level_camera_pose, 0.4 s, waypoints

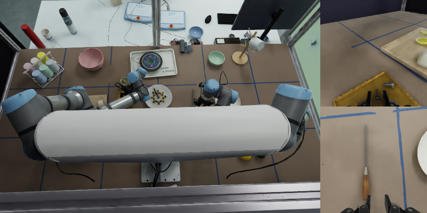R 304 1296 529, 0 100 0, 100 0 -5, 30. L -267 1413 571, -49 59 -65, -80 -1 60, 24. Camera 1438, 1 93 37, 100 -1 0
R576824382500600500600500495030 L433853393451559435420499560024

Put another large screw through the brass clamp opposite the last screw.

L433854392452559435420500560024
